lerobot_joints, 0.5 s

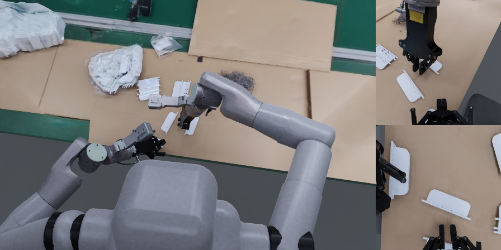R joints 73 20 -94 -84 35 51 41, 406 23 23, 1 31 -95, 100 0 1, 11. L joints 17 50 15 -125 -23 29 -28, 317 81 47, 41 -72 -56, -87 -49 0, 0. Camera -15 -25 1175, 34 2 -94, 7 -100 0
{"right_j1.pos": 73.4, "right_j2.pos": 20.4, "right_j3.pos": -93.7, "right_j4.pos": -84.3, "right_j5.pos": 34.9, "right_j6.pos": 50.8, "right_j7.pos": 41.2, "right_grip.pos": 15, "left_j1.pos": 17.3, "left_j2.pos": 49.5, "left_j3.pos": 15.4, "left_j4.pos": -125.1, "left_j5.pos": -23.3, "left_j6.pos": 29.1, "left_j7.pos": -28.1, "left_grip.pos": 0}

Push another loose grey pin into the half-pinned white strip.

{"right_j1.pos": 72.3, "right_j2.pos": 20.2, "right_j3.pos": -93.8, "right_j4.pos": -83.6, "right_j5.pos": 34.9, "right_j6.pos": 50.3, "right_j7.pos": 40.6, "right_grip.pos": 16, "left_j1.pos": 17.3, "left_j2.pos": 49.5, "left_j3.pos": 15.4, "left_j4.pos": -125.1, "left_j5.pos": -23.3, "left_j6.pos": 29.1, "left_j7.pos": -28.1, "left_grip.pos": 0}
